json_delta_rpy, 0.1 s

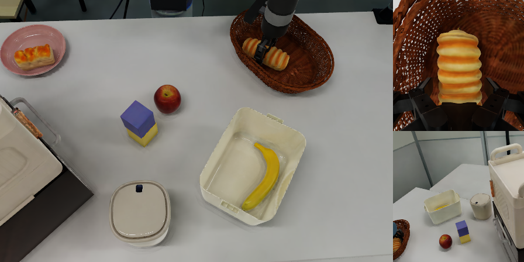R 392 332 35, 0 0 -100, -84 54 0, 78. Camera 1063 111 862, -43 1 -90, -2 100 2

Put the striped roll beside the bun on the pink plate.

{"arm": {"grip": 0.87}}
